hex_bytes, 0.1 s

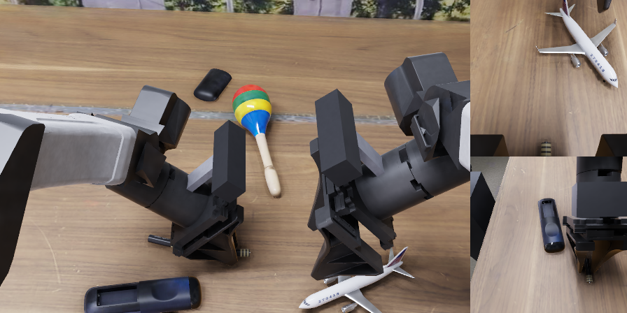R 92 587 403, -76 65 0, 2 2 100, 62. L -10 690 467, 75 66 -2, -1 -2 -100, 22. Camera 704, 0 74 67, 100 0 0

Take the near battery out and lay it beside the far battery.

80080080080080080027985B801791800800800B4A
